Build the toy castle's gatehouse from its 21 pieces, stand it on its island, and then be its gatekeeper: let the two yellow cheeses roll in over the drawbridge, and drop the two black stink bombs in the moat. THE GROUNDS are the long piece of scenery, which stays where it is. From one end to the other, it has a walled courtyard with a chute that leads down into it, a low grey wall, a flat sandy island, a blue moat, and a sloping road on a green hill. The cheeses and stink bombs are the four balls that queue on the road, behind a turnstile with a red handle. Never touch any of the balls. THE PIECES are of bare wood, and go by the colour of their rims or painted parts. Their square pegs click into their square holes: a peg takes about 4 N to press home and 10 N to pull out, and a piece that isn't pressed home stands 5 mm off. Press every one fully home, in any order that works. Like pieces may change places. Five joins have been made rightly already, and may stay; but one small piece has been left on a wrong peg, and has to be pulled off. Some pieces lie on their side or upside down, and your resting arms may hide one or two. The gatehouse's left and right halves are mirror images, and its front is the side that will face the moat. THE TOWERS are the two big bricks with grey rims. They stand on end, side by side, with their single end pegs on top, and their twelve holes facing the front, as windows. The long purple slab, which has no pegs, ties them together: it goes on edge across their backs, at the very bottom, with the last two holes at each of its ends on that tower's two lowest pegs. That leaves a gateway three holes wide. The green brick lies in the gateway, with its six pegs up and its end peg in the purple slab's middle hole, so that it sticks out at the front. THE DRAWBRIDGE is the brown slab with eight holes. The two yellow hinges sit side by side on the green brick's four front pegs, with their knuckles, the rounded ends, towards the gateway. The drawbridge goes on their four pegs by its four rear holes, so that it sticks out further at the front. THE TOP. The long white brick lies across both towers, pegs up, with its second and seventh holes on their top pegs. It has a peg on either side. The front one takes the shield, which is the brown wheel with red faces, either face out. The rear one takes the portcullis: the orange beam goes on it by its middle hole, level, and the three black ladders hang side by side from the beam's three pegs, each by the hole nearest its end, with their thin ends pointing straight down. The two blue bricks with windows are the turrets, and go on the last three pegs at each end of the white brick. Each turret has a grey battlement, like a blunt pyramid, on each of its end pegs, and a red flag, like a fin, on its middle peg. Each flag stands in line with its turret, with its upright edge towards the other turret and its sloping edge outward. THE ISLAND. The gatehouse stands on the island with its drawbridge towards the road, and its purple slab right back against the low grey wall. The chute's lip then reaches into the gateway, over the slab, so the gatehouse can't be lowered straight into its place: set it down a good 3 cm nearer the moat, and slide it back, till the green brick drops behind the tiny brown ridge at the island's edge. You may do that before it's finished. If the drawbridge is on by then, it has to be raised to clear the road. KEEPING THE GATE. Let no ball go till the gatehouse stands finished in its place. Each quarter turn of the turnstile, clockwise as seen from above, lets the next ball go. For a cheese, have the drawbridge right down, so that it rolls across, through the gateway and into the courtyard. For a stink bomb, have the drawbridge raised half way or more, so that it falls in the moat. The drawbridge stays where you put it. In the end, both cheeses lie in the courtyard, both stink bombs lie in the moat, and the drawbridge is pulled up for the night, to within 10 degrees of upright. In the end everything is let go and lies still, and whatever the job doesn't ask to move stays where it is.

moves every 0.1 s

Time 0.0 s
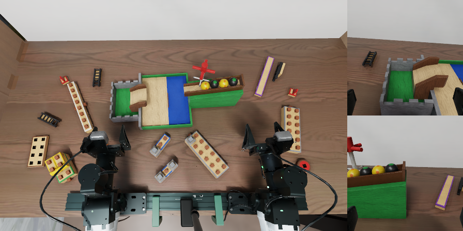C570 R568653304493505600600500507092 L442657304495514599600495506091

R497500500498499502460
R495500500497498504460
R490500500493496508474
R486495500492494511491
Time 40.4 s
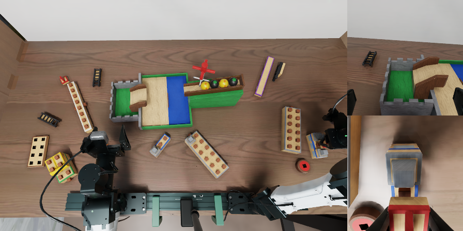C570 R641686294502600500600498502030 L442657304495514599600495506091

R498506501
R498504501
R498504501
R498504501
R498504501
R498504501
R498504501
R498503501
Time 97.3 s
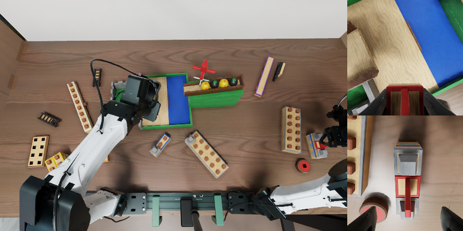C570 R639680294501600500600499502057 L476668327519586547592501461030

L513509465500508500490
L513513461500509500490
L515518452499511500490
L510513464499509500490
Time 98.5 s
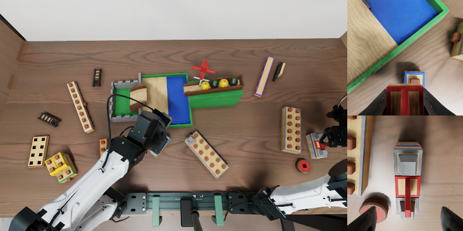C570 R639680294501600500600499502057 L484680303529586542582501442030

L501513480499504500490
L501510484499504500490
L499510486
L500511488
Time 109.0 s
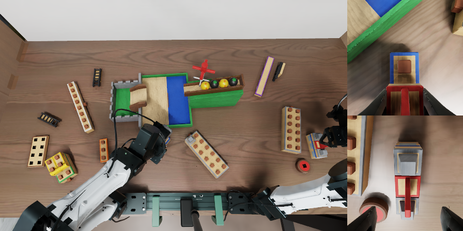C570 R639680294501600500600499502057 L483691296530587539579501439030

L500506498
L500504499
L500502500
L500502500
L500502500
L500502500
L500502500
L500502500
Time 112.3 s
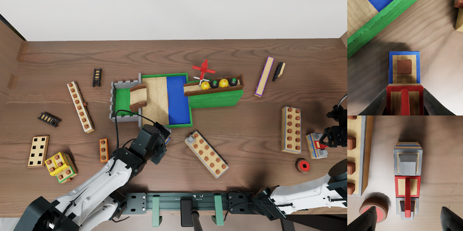C570 R639680294501600500600499502057 L483693296529587539579500439030

hold
hold
hold
hold
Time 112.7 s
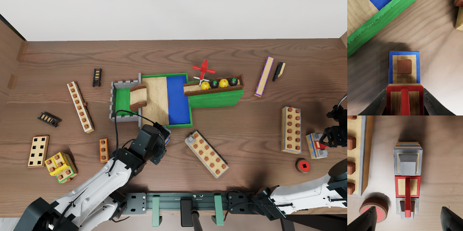C570 R639680294501600500600499502057 L482693296529587539579500439030

L500500500500500500528
L501500500500500500528
L501499501500500500517
L502498502
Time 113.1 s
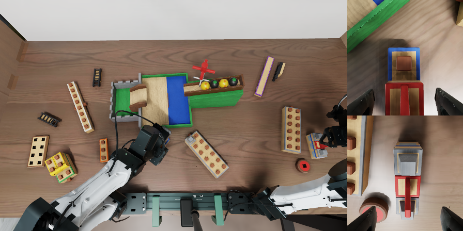C570 R639680294501600500600499502057 L482693295529588538579500439057

L502498503
L502497503
L502497503
L503497503
L503497504
L503497504
L503497504
L503497504
L503497504
L503497504
L503497503
L502497503
L502497503
L502497503
L503497503
L503497503
L502497503
L502498503
L502497503
L502498503
L502498503
L502497503
L502497503
L502497503
L502498503
L502498503
L502498503
R494499506500501500460 L500492500
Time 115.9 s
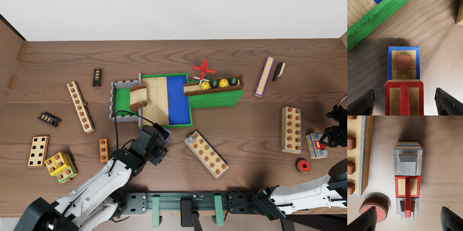C570 R639680294501600500600499502046 L482693295528588537579500439057

R487498511499502499460 L498486497
R476497519499503499465 L496476495
R468496523498504498482 L496468496503500498500
R472495517498505498500 L498470500505500498500
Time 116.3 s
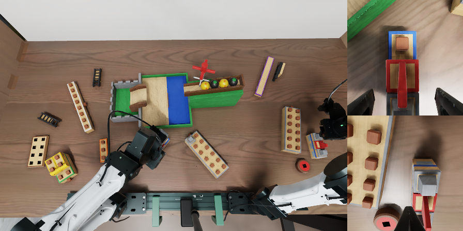C570 R632680302501600500600499502000 L479688291527589536579500439057

R470494514498507497500 L500474502505500498500
R467494512498508497500 L499478501503500499500
R462494515497508496500 L498478500
R472495509498507497500 L500482503503500499500
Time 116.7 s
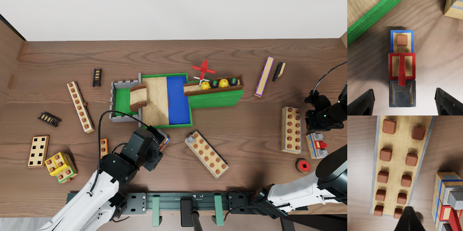C570 R621678309502600499600498499000 L478683289528589536579500439057

R472495507498508496500 L501486505503500498500
R469495505498509496500 L501491505
R461494509498508495500 L501492504
R471495505499507496500 L502492503
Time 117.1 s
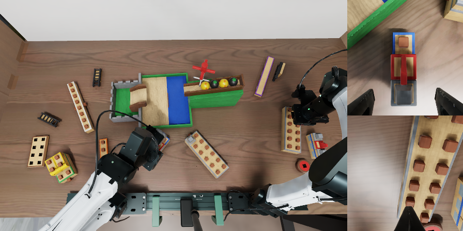C570 R610677313504600497600495496000 L478682290528589537580500439057

R472495502499508496500 L502492503
R468495501499509495500 L502492503
R461494503500508495500 L502492503
R471495501500507495500 L502493503
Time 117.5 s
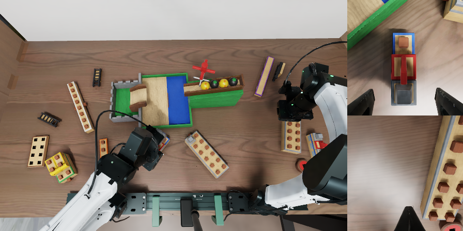C570 R599676316507600497599493492000 L478682290528588537580500439057

R472496498500508495500 L502494504
R469496496500509494500 L502495503
R461495496501509494500 L502495503
R472495496501508495500 L501495503
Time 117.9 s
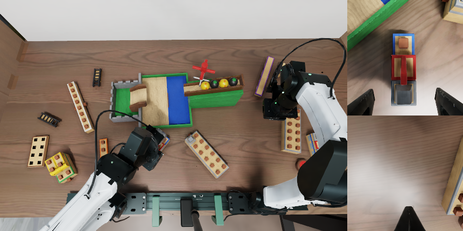C570 R587676317510599497599490488000 L478682290528588537580500439057

R474496494502509495500 L501495503
R471497491502509494500 L502495503
R462496490503508494500 L502495503
R474496492503508495500 L502495503
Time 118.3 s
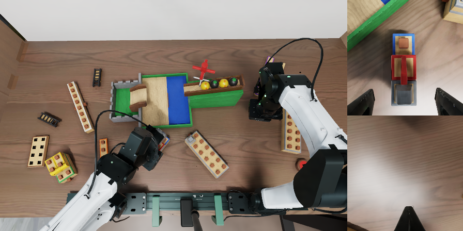C570 R575675316512599499598488484000 L478682290528588537580500439057

R476496490503509495500 L502495503
R473497487504509494500 L502495503
R465496485504509494500 L502495503
R477496488504508495500 L501496502
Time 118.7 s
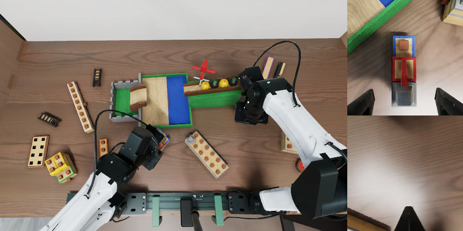C570 R563674313515599501597486479000 L478681290529588538580500439057

R480497487505509495500 L501497501
R477498483506509495500
R468497480507509495500
R479497485506509495500
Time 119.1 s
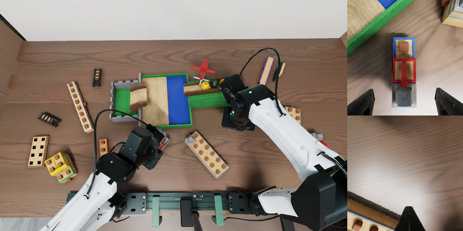C570 R552674308517598505596485475000 L478681290529588538579500439057

R481498483507510496500
R480498479508510496500
R473497475509509496500
R482497483508509497500
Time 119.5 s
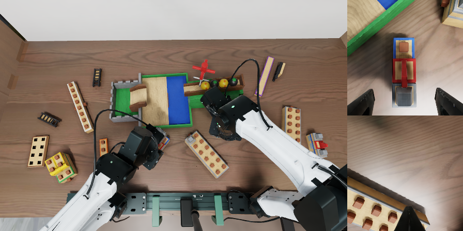C570 R542673301518598509594485470000 L478680290529588538579500439057

R485499480509510497500
R485500476510510498500
R478500471511509499500
R488499482509509499500
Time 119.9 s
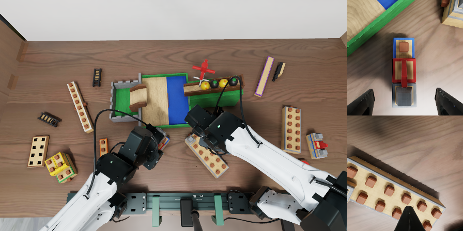C570 R534673293519597515593487465000 L478680290529588538579500439057

R490501481510510500500
R490502478511510500500
R487502475511509501500
R493500486510509501500
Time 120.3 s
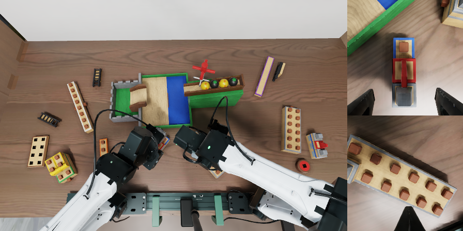C570 R529674284519596519591490460000 L478680290529588538579500439057

R497502489510509502500
R498504490510507502500
R498505489509506502500
R499504492508505502500
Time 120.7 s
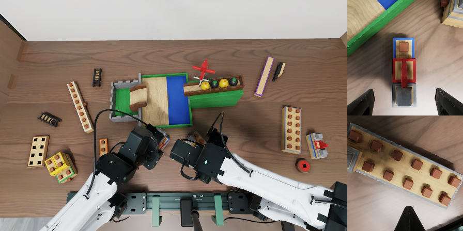C570 R526676279517596524589495455000 L478680290529588538579500439057

R500503495507505501500
R502504499506504500500
R504506502506503500500
R505508504505502499500
